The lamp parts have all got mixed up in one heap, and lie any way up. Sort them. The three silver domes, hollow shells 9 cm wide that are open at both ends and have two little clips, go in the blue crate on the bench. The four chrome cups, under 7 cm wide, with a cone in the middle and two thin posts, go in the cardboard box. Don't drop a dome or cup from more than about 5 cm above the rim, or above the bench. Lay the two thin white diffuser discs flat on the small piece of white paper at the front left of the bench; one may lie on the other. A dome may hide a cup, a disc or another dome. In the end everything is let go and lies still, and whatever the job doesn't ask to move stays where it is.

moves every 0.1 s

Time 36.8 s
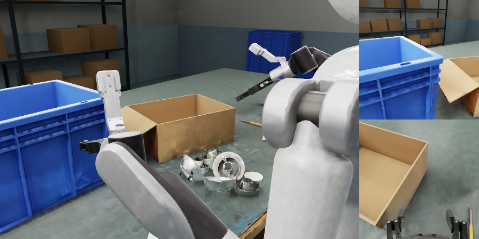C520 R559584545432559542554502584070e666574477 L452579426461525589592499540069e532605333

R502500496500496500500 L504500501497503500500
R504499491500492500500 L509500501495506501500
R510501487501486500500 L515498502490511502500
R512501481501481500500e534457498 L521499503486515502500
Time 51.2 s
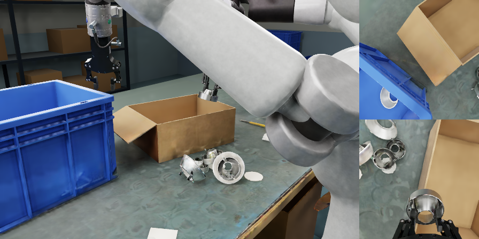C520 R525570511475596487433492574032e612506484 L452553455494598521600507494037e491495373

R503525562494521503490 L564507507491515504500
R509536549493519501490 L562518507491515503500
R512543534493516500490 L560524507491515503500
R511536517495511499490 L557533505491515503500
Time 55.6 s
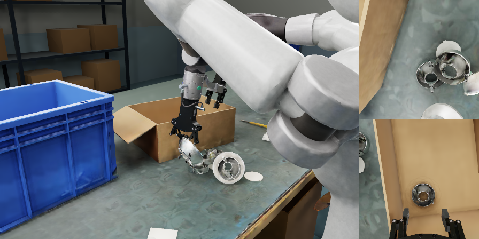C520 R529588530469594486458500591055e610519489 L502598461486599494581508443005e502499394

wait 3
L499489500501499501496
L498478500502498501496
L494459500504496500496
L490446498505495499496
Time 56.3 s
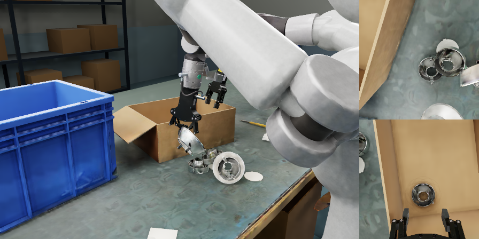C520 R529588530469594486458500591055e610519489 L500586460486599496583510446005e503494390

L479440497507495500496
L472440495508496500496
R500495499501496500500 L465443493510496499496
R500491497502492500500 L459446492512495499496
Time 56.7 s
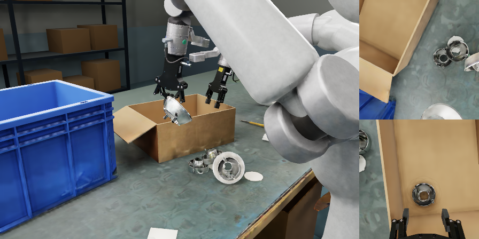C520 R529587530470594485454499589055e610519489 L489563457486599508586515452005e503484376

R497487490504486500500 L452453489513494500496
R496485483506481499500 L449457489515494502496
R496488476507478499500 L446463487515492503496
R495491473508476500500 L445468486513490503496e477513464
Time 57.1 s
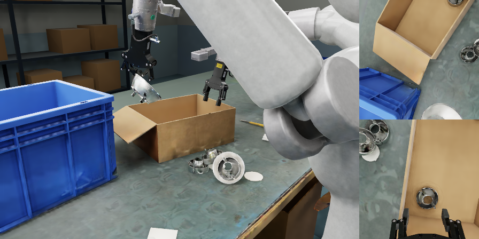C520 R528583522475596486431493572055e610514487 L467546452480595525589528465005e498483360

R496495473508476499500 L442474485511490503496e478517473
R497496474507477498500e499483493 L443478486510490502496
R496498473506477498500e495485492 L440483484506490502496
R496499473507476497500 L437487484504490502496
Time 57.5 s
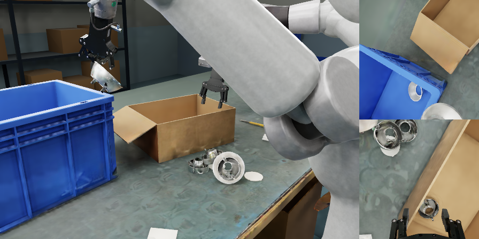C520 R527582511481597487411489543055e610509485 L443538446472590533592535481005e492488354

R496500473507476497500 L436494483503492500496e486518506
R496501473506476497500 L437499483502493499496e483522512
R496501473505476496500 L438508485502493498496
R495502472505476496500 L439513485502494498496
